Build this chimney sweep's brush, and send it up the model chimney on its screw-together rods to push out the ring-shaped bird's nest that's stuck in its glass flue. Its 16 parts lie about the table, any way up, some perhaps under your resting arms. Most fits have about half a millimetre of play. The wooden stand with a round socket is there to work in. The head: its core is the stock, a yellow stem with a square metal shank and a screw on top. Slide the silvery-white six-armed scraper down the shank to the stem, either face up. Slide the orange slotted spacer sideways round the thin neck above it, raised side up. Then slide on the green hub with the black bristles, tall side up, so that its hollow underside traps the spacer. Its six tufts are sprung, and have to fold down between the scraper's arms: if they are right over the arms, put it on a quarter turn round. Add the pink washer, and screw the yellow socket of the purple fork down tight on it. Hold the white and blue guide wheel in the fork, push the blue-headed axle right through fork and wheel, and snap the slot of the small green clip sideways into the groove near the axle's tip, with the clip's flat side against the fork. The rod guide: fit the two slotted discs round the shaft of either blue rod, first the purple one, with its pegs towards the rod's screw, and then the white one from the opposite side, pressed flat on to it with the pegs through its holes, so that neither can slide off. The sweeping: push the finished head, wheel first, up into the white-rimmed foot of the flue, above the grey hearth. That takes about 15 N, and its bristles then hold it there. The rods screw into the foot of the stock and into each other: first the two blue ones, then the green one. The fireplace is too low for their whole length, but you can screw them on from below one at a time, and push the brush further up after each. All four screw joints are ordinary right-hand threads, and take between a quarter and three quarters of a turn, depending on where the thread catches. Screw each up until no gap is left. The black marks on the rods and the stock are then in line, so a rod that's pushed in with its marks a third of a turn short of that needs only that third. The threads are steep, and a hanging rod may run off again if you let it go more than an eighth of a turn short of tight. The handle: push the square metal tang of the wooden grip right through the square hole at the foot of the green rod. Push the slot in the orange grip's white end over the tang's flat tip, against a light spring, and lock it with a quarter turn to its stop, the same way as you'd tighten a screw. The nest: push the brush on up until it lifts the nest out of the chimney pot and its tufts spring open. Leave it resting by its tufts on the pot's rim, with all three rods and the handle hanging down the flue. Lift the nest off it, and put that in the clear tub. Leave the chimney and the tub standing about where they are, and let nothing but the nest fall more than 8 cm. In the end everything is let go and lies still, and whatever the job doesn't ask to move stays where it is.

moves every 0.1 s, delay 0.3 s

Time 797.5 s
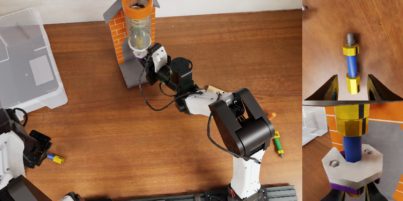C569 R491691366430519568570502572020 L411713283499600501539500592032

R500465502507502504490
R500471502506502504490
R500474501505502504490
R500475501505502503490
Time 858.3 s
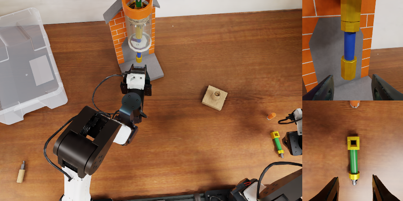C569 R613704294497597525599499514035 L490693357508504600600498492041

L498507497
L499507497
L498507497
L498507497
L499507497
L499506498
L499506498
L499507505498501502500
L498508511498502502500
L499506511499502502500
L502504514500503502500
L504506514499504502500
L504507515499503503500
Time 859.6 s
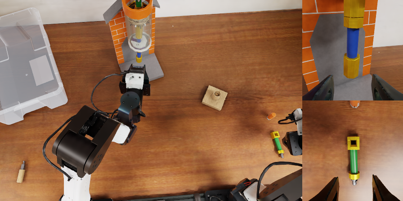C569 R613704294497597525599499514035 L488694358509505599600498491041

L504506512499503502500
L504506511499503502500
L504506511500502502500
L503506512500502502500
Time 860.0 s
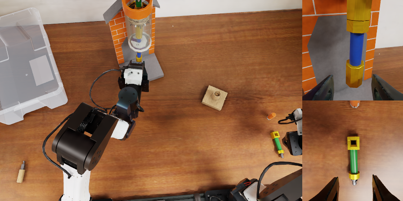C569 R613704294497597525599499514035 L488694362511505599599499489041

L503507512499502503500
L502505510499502502500
L503505507
L503506505
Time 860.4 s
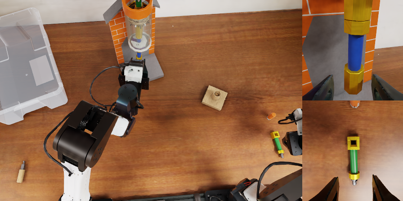C569 R613704294497597525599499514035 L489694364513506599599499487041

L503506504
L503506504
L502505504
L502505504
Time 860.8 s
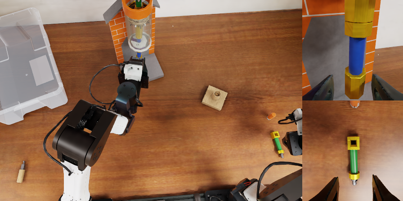C569 R613704294497597525599499514035 L489694365514506599599500486041

L502506504
L502506504
L502506504
L502505504
L502506504
L502504503
L501504503
L501503503
L501503503
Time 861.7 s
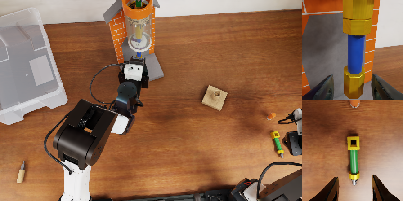C569 R613704294497597525599499514035 L489695366514506599599500486041

L501503503
L501503503
L501503503
L501503502
L500502501
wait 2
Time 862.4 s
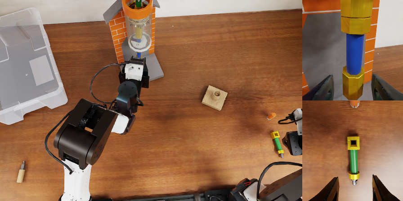C569 R613704294497597525599499514035 L489695366514506599599500486041

hold
L500500500501500500470
L500500500500500500470
L500500500500500500485
L500499500501500500491
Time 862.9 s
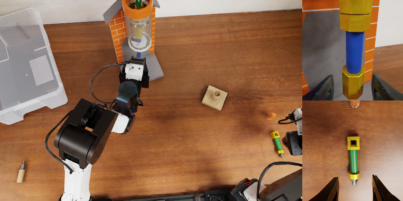C569 R613704294497597525599499514035 L489695366514507599599501486033

L500499500501500500491
L500499500500499500491
hold
hold
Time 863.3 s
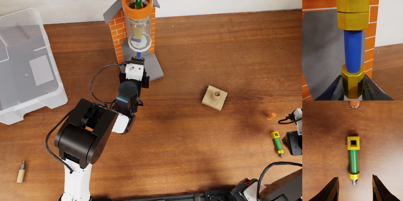C569 R613704294497597525599499514035 L489696366515507599599501485020

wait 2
L501501499500498498490
L503504498499496497490
L503504498499493497490
L503504498499490496490
L502504498499488496490
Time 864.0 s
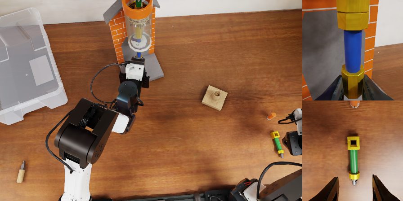C569 R613704294497597525599499514035 L489696367514507599599502486020

L501504498499486496490
L500503498499485496490
L498503497500485496490
L496503497500484497490
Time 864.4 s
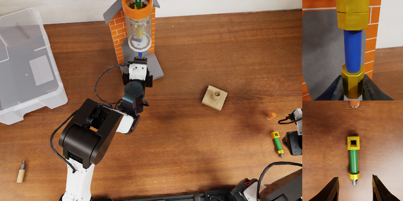C569 R613704294497597525599499514035 L491696367506506600600499494020

L495503497500484497490
L494503497499483498490
L493502497499483498490
L492502497500483498490
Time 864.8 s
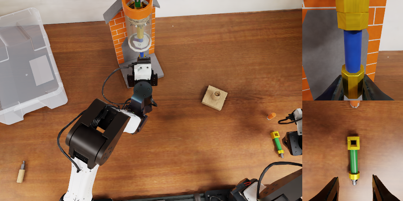C569 R613704294497597525599499514035 L492696367494506600600498506020

L491502497501484498490
L491501497500486499490
L492501496500487499490
L493501496501490498490
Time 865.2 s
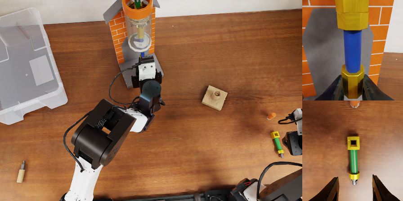C569 R613704294497597525599499514035 L492696367482507598598497518020

L494500497501493498490
L493498499501495498490
L492495501501497499490
L494496500501497498490
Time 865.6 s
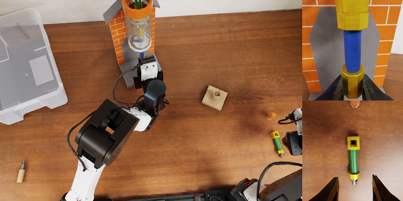C569 R613704294497597525599499514035 L492696367474507596596498527020

L495496500501497498490
L495496500501497498490
L495495500502497498490
L495495500502497498490
L495496500501497498490
L495496500501497498490
L495496500502497498490
L495496500502497498490
L495496500501497498490
L495496500501497498490
L495496500502497498490
L495495500502497498490
L495492499502498498490
L495488499502498498490
L495484499502498498490
L495480499
L496475499502498498490
L496471499502499498490
L496468500504499497490
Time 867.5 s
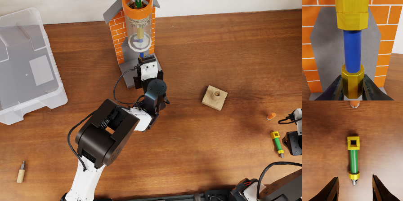C569 R613704294497597525599499514035 L491696367473507596596499527020

L497464500505499497490
L497460500505500497490
L498456500506500496490
L498453501507500496490
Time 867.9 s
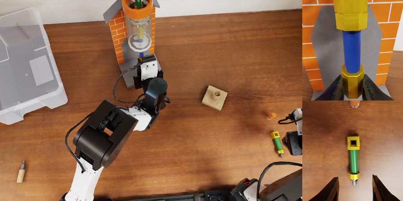C569 R613704294497597525599499514035 L491696366472510596596501528020

L498451501508500496490
L499447501508500495490
L499444501509501495490
L500448502510501495490
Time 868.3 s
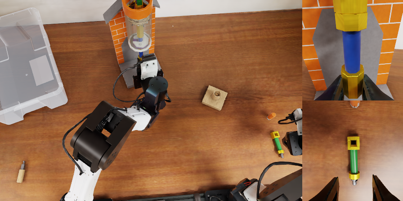C569 R613704294497597525599499514035 L491695366472512595596503528020

L500453502510501495490
L501457502510501495490
L501458502510501495490
L501458502510501495490
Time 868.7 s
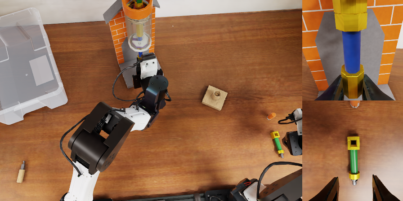C569 R613704294497597525599499514035 L490694366471514595596504529020

L500458502509501495490
L500459502509501495490
L501459502509501495490
L501459502509501495490
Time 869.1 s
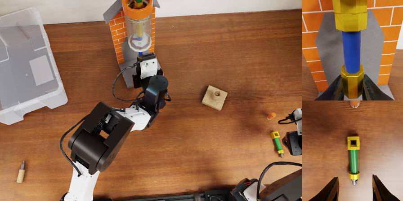C569 R613704294497597525599499514035 L490694366471513595596504529020

L501459502509501495490
L500459502509501495490
L500459502509501495490
L500460502509501495490
L501460502509501495490
L501460502509501495490
L501460502509501495490
L501460502509501495490
L501460502509501495490
L501461501509501495490
L501461501509501495490
L500465501507501495490
L500468501507500495490
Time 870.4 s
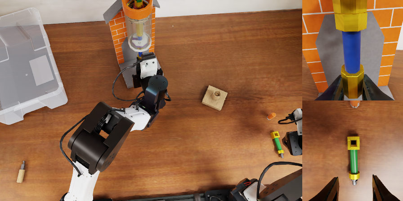C569 R613704294497597525599499514035 L490693366472512595596503528020

L500469501507500495490
L499471500506500496490
L499471500506500495490
L499470500506500495490
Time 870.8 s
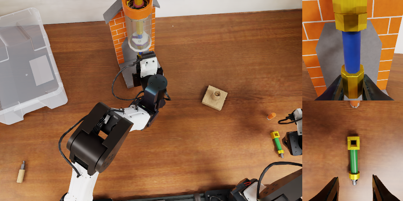C569 R613704294497597525599499514035 L491691366472511595596503528020

L500470500506500495490
L500471500507500495490
L500471500507500495490
L500471500506500495490
L500472500506500495490
L500472500506500495490
